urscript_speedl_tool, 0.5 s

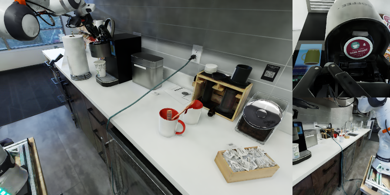R -343 203 1092, 26 91 32, -66 -7 74, 66. Camera 527, 0 54 84, 100 -1 0

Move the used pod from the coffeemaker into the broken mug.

speedl(in_tool([0.011, 0.003, 0.035, 0.00, 0.00, 0.00]), a=5)
rq_move(63)
